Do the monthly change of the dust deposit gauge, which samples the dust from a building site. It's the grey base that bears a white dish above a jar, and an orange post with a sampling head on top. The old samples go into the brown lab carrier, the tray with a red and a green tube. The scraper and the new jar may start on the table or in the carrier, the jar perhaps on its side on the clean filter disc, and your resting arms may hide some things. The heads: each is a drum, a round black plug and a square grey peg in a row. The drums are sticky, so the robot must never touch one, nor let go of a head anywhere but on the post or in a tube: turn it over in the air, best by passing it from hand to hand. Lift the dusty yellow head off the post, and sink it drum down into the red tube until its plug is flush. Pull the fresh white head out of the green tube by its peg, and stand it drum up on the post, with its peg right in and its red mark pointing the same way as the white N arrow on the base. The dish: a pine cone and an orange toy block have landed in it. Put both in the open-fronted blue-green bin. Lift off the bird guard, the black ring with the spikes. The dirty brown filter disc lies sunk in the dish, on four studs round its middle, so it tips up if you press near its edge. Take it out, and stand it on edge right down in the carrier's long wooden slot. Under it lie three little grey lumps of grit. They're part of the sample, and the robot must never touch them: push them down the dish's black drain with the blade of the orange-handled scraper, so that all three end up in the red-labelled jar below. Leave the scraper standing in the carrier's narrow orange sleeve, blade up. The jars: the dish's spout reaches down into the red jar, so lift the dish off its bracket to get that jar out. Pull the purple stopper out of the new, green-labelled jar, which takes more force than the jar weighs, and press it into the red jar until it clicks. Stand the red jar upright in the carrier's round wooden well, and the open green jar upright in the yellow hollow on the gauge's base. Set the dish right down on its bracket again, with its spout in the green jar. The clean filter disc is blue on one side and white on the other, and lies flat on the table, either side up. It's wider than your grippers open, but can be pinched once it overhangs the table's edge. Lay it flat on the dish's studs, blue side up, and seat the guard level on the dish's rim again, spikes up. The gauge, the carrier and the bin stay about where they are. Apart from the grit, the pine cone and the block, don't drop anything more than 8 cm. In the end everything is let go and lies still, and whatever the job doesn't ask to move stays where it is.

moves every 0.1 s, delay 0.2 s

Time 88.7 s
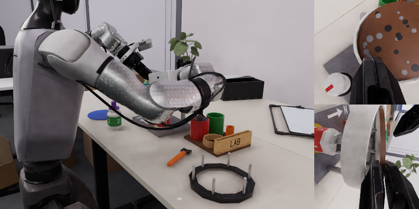C516 R507540446465536586486407533005e501530374 L496539462571570489483502402000e429515487

R500470500 L498480508515515500500
R499472501 L499487508510510501500
R500481499502501504496 L499488510510509503500
R503492496501503506496 L499484509512511503500
R511494490501508511496 L500477510516513502529
